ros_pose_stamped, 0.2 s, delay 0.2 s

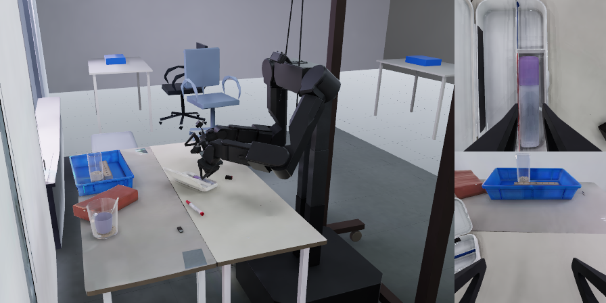R 444 -227 96, 93 1 -36, 2 -100 2, 99. L 438 1 38, 20 -38 -90, -88 -48 0, 27. Camera 936 1691 797, -32 -88 -34, -94 34 0
right_pose: {position: {x: 0.4436, y: -0.2273, z: 0.0960}, orientation: {x: 0.823, y: 0.016, z: 0.568, w: 0.004}}
right_gripper: {position: 0.0989}
left_pose: {position: {x: 0.4375, y: 0.0009, z: 0.0383}, orientation: {x: 0.839, y: -0.498, z: 0.187, w: 0.113}}
left_gripper: {position: 0.0273}

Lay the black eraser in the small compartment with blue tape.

right_pose: {position: {x: 0.4436, y: -0.2270, z: 0.0960}, orientation: {x: 0.823, y: 0.017, z: 0.568, w: 0.004}}
left_pose: {position: {x: 0.4204, y: 0.0004, z: 0.0624}, orientation: {x: 0.859, y: -0.462, z: 0.191, w: 0.106}}
left_gripper: {position: 0.0286}
